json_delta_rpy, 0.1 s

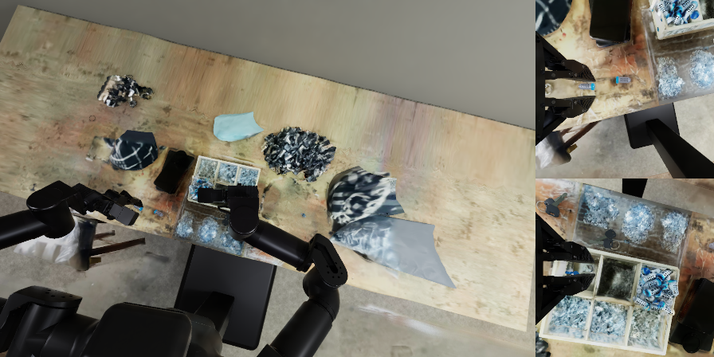R 384 -27 37, -3 14 -99, 97 24 0, 21. L 259 330 35, -3 -14 -99, -98 20 0, 29. Camera 327 -162 1086, 16 5 -99, 26 -97 0

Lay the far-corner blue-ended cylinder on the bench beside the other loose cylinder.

{"right": {"grip": 0.21}, "left": {"position": {"x": -2.0, "y": 2.8, "z": 20.7}, "rotation": {"roll": 0.2, "pitch": 0.2, "yaw": -0.1}, "grip": 0.29}}
